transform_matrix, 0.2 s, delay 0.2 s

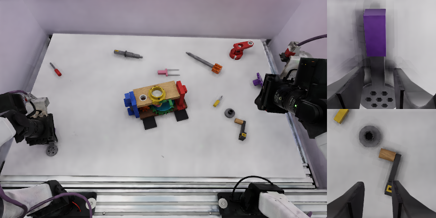R 285 -320 216, 70 -5 -71, -8 -100 0, 25. L 216 405 17, 31 7 -95, 21 -98 0, 28. Camera -2 3 704, 46 -3 -89, 0 -100 3
right matrix: 0.708 -0.077 0.702 0.285 -0.057 -0.997 -0.052 -0.320 0.704 -0.003 -0.710 0.216; gripper: 0.025
left matrix: 0.929 0.207 0.306 0.216 0.195 -0.978 0.070 0.405 0.314 -0.005 -0.949 0.017; gripper: 0.028

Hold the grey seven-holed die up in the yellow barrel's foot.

left matrix: 0.929 0.207 0.307 0.216 0.195 -0.978 0.069 0.405 0.315 -0.005 -0.949 0.017; gripper: 0.000
